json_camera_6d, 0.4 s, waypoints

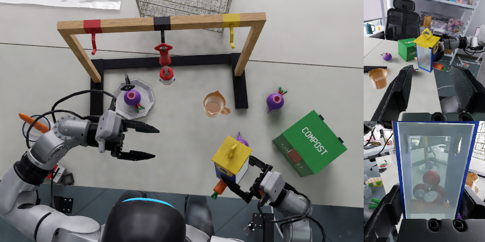R 118 106 793, -81 -55 21, 58 -76 29, 60. L -63 46 712, 99 14 5, -11 91 -40, 49. Camera 927, 0 -25 -97
{"right": {"position": [0.118, 0.106, 0.793], "rotation": [-0.003, -0.354, -0.935, 0.584, -0.760, 0.285], "gripper": 0.060}, "left": {"position": [-0.063, 0.046, 0.712], "rotation": [0.101, -0.394, -0.914, -0.112, 0.908, -0.404], "gripper": 0.049}}

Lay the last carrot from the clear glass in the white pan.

{"right": {"position": [0.118, 0.106, 0.793], "rotation": [-0.003, -0.355, -0.935, 0.585, -0.758, 0.286], "gripper": 0.019}, "left": {"position": [-0.132, 0.046, 0.719], "rotation": [0.047, -0.390, -0.920, 0.160, 0.912, -0.378], "gripper": 0.046}}
